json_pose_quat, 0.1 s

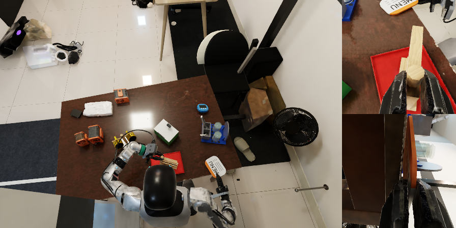R 123 -298 10, 99 16 -7, 7 1 100, 4. L 218 26 120, -24 -87 -43, -96 27 -1, 16. Camera -32 -31 1135, 46 0 -89, -3 -100 -1
{"right": {"position": [0.123, -0.298, 0.010], "rotation": [0.443, 0.475, 0.556, 0.519], "gripper": 0.004}, "left": {"position": [0.218, 0.026, 0.120], "rotation": [0.423, 0.510, -0.676, 0.323], "gripper": 0.016}}

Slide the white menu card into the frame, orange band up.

{"right": {"position": [0.125, -0.300, 0.011], "rotation": [0.447, 0.476, 0.555, 0.515], "gripper": 0.000}, "left": {"gripper": 0.001}}
